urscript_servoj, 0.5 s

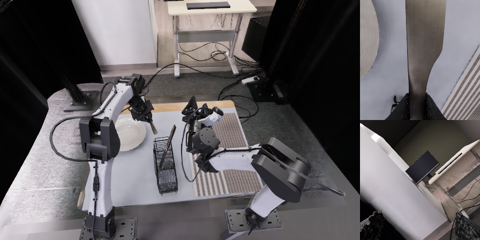R joints 47 92 41 75 55 25, 364 -96 312, 95 -18 24, 3 -73 -69, 65. L joints -14 131 125 -78 16 -34, 440 120 134, 3 -29 -96, 32 -90 29, 14. Camera -125 11 815, 63 -4 -78, -8 -100 -1
servoj([0.8178, 1.6086, 0.7075, 1.3168, 0.9596, 0.4443]) # right
rq_move(77) # right
servoj([-0.2514, 2.2784, 2.1829, -1.3665, 0.2875, -0.6005]) # left
rq_move(218) # left

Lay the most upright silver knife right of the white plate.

servoj([0.7280, 1.6267, 0.7092, 1.3052, 0.9598, 0.4264]) # right
rq_move(49) # right
servoj([-0.3723, 2.2217, 1.8244, -1.0880, -0.0231, -0.4089]) # left
rq_move(255) # left
